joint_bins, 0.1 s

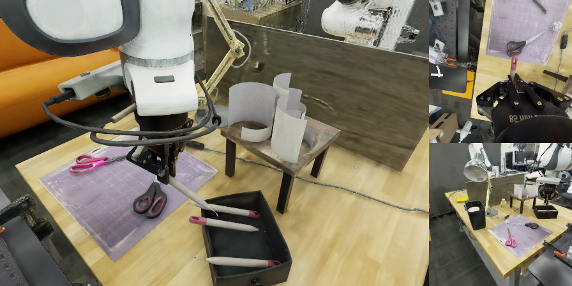R joints 18 1 -35 -155 10 152 53, 381 -109 176, -3 8 -100, 98 18 -1, 12. Camera 190 -381 486, 61 51 -61, 64 -77 -1

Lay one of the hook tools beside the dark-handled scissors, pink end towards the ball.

138 136 132 130 123 132 168 0
